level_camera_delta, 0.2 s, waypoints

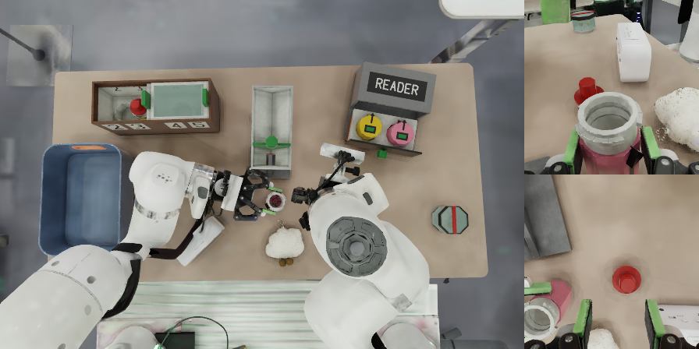R 124 695 7, 5 98 19, 97 -1 -23, 44. L 22 786 -7, 93 26 -25, -26 0 -97, 49. Camera 845, -1 100 8, 100 1 0

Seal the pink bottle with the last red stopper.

R513547488505503500501 L500500500500500500460
